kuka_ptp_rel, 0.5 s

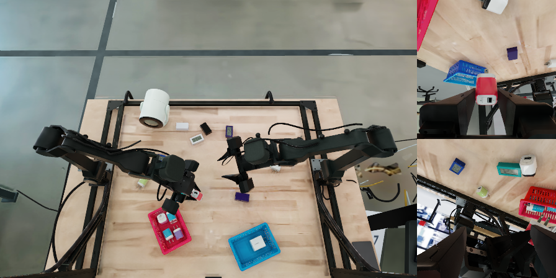R joints 2 84 58 -12 2 156, -13 -30 194, 1 80 -60, -90 -26 -35, 54. L joints -11 84 56 -16 6 12, -99 63 161, -25 -68 -69, 91 -41 7, 28. Camera -292 21 1027, 43 0 -91, 0 -100 0

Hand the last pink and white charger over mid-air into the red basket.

R: GRIP(54.0)
L: PTP_REL {A1 -1.94, A2 0.29, A3 -0.80, A4 -0.38, A5 2.01, A6 -21.37}
L: GRIP(0.0)
